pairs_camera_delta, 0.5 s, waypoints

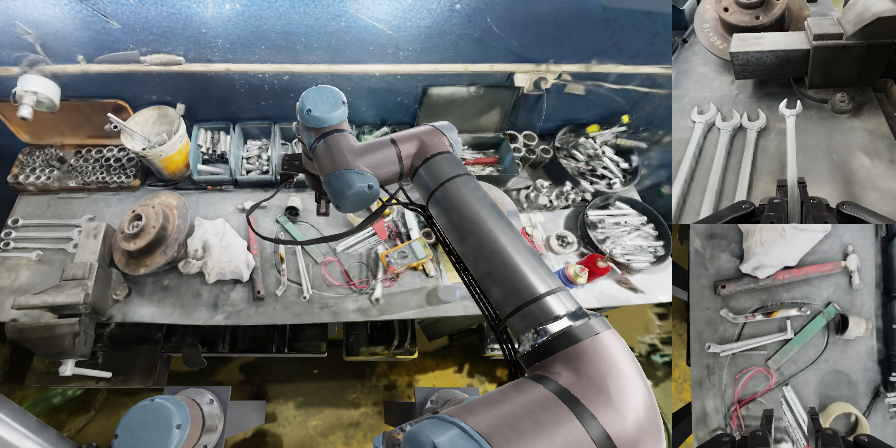R -28 -42 806, -2 45 89, 0 -89 45, 30. L -920 81 934, 64 34 69, 0 89 -45, 10. Camera 973, 2 -45 -89

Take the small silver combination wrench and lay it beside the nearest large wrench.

R: position x=+0 y=+0 z=+0 | L: position x=-1 y=+18 z=+33 rotation rx=+0.1 ry=+0.6 rz=+0.3 grip=-9
